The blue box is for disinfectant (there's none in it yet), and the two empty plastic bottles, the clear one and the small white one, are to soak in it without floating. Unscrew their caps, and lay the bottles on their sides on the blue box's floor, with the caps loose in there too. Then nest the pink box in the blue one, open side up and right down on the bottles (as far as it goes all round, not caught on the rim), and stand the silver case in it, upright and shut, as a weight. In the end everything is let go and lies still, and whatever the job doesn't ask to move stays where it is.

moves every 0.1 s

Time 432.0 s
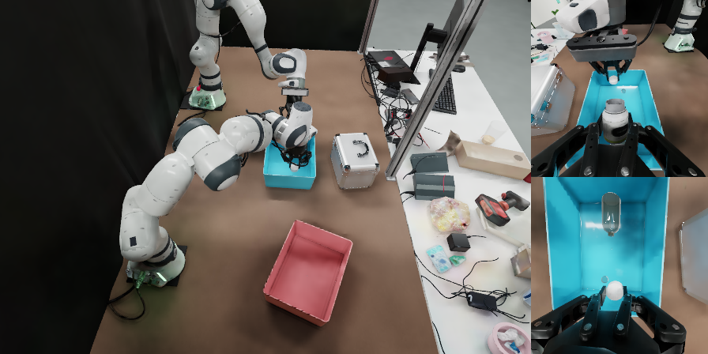C552 R535772478499600502600502493038e461658395 L534751522493571430400499509047e456636618

R514566500496502499490 L502500500
R513555503
R512539505
R511528506
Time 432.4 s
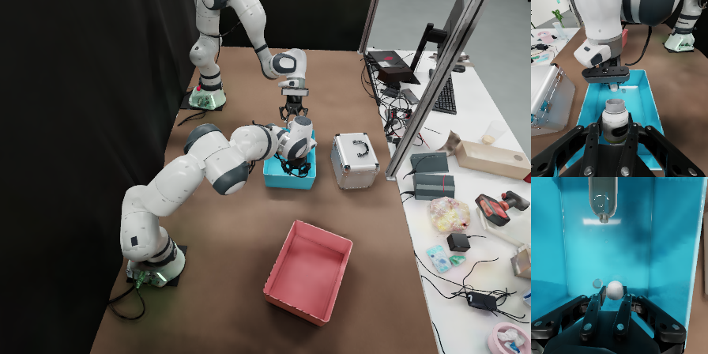C552 R536787476497600501600503492038e466666397 L534751522493571430400499509047e456636618

R511517507
R511511507
R510509507
R510509506
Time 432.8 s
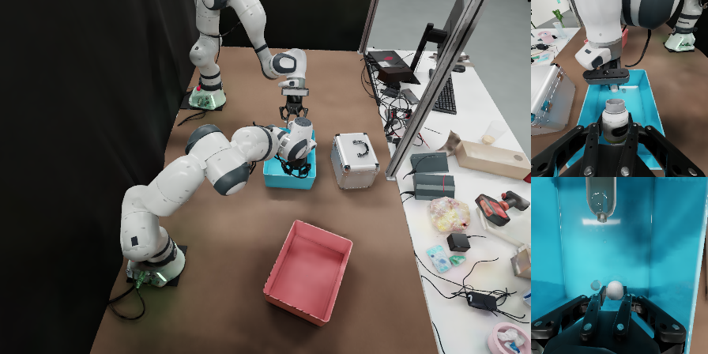C552 R537788477498600501600502492038e467667397 L534751522493571430400499509047e456636618

R509510506
R507510505
R505508505
R503505503
